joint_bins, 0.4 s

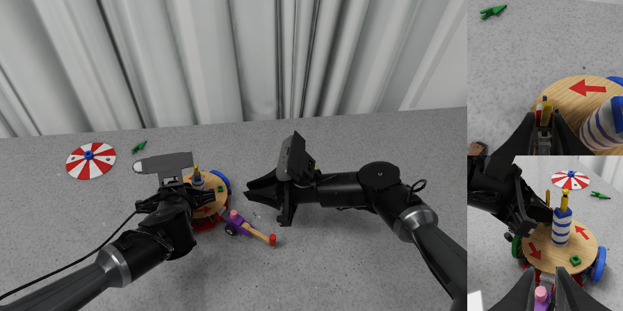R joints 3 90 -64 73 61 -104, 357 -103 148, 31 85 -43, 94 -35 0, 15. L joints -48 105 -84 54 50 -84, 412 45 91, 77 6 -64, 9 -100 1, 11. Camera 2 -30 654, 66 -7 -75, -10 -99 0

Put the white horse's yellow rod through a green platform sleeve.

128 128 128 128 128 128 38 128 128 129 131 126 125 0
